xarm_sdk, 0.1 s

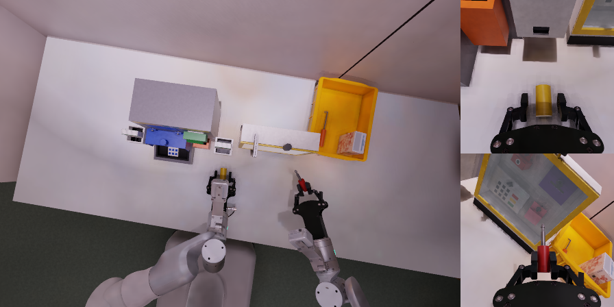R 570 -253 133, 90 29 -33, 43 -74 53, 15. L 565 -23 16, 77 4 -64, 5 -100 0, 38. Camera 605 -44 812, 5 1 -100, 14 -99 0
right.set_servo_cartesian([570.2, -252.9, 132.6, 121.9, -51.7, 81.6])
right.set_gripper_position(190)
left.set_servo_cartesian([565.3, -23.5, 16.3, -180.0, -50.2, 2.9])
left.set_gripper_position(470)

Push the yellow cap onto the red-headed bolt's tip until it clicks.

right.set_servo_cartesian([576.8, -234.0, 156.2, 108.6, -42.2, 102.0])
right.set_gripper_position(3)
left.set_servo_cartesian([565.3, -24.5, 16.5, -180.2, -50.2, 3.0])
left.set_gripper_position(484)
